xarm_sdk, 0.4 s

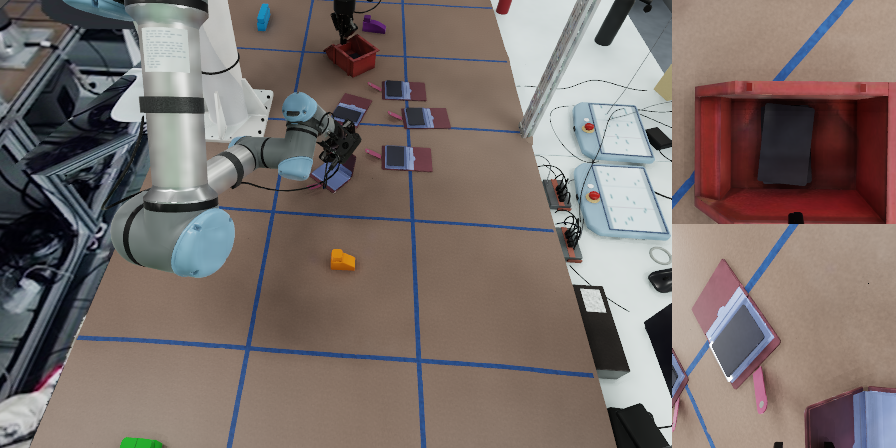R 400 -222 84, 38 42 -82, -56 -60 -57, 31. L 365 306 108, 0 0 -100, 63 -78 0, 0. Camera 407 -1153 1001, -2 59 -81, 100 6 1
right.set_servo_cartesian([400.5, -221.7, 83.8, -145.6, 0.1, -42.9])
right.set_gripper_position(300)
left.set_servo_cartesian([364.5, 306.3, 107.8, 180.0, -0.1, 38.9])
left.set_gripper_position(1)

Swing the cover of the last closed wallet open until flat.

right.set_servo_cartesian([417.7, -202.6, 74.5, -148.4, -0.1, -42.9])
right.set_gripper_position(305)
left.set_servo_cartesian([364.9, 315.7, 107.8, 180.0, 0.0, 38.8])
left.set_gripper_position(0)
